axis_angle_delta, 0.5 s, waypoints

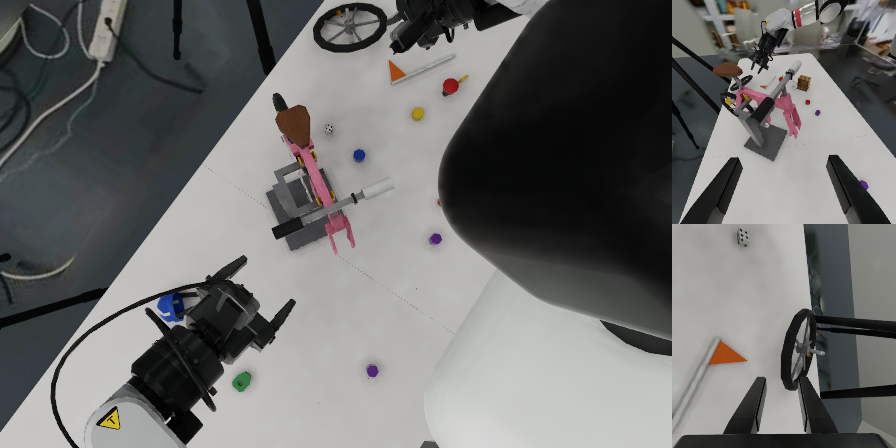R 388 -413 108, 60 29 -74, 79 -11 60, 33. L 280 160 295, -11 -92 -38, -99 11 3, 86. Camera 187 109 928, 9 -13 -99, -82 -57 0

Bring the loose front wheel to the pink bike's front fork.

right position: 0.6 -0.5 -0.6; rotation: -0.49 -0.73 -0.48 2.1; gripper: 3.2
